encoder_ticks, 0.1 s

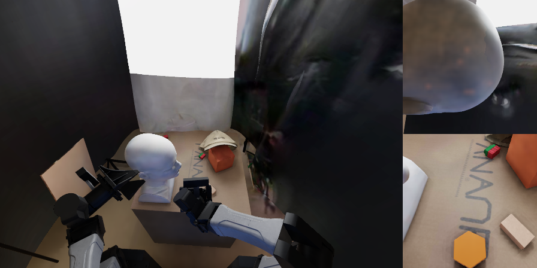R joints 58 86 46 -12 36 38, 244 -3 57, 76 11 -63, 14 -99 -1, 73. L joints 33 40 17 37 70 -100, 223 186 265, 79 -61 9, -10 1 99, 73. Camera -63 -22 785, 70 1 -71, 4 -100 3
2712,3021,2567,1910,2461,2477,73,2420,2503,2244,2469,2842,907,73

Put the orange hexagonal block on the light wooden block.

2666,3099,2544,2033,2416,2415,74,2420,2503,2244,2469,2842,907,73
